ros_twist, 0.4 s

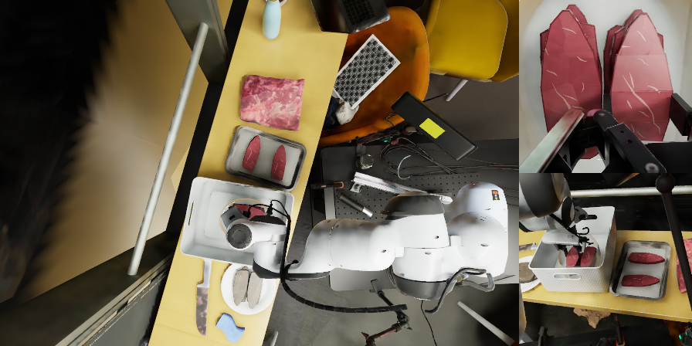R 672 42 69, 2 11 -99, 19 97 11, 56. Camera 603 -141 1175, 0 -3 -100, -100 2 0

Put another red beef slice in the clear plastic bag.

twist: {linear: {x: 0.000, y: 0.000, z: 0.005}, angular: {x: 0.00, y: 0.00, z: -0.02}}
gripper: {position: 0.068}
